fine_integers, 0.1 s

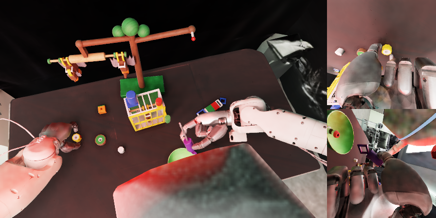R 291 -84 160, -59 79 -19, -75 -44 50, 22, tips -42 -82 196, -40 -112 197, -23 -78 100, -3 -80 92, 15 -86 82. L 462 322 18, 0 0 -100, 100 8 0, 45, tips -47 75 197, -46 128 198, -19 78 98, 0 79 93, 19 85 82. Camera 190 34 806, 35 -10 -93, -27 -96 0
29120,-8358,15967,-16695,14968,18226,2244,-4249,-8175,19588,-3963,-11173,19665,-2280,-7815,10016,-284,-8003,9220,1510,-8609,8158,46243,32153,1832,21329,23013,-22,4460,-4731,7493,19650,-4558,12843,19775,-1900,7829,9834,49,7931,9252,1900,8534,8166

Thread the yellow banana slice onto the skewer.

28277,-1969,15544,-16757,14808,18239,0,-4274,-8123,19614,-3951,-11141,19652,-2279,-7814,10018,-284,-8003,9219,1510,-8609,8158,46245,32146,1318,21353,23001,-35,4779,-4712,7532,19641,-4533,12781,19765,-1899,7829,9834,49,7931,9252,1900,8534,8166
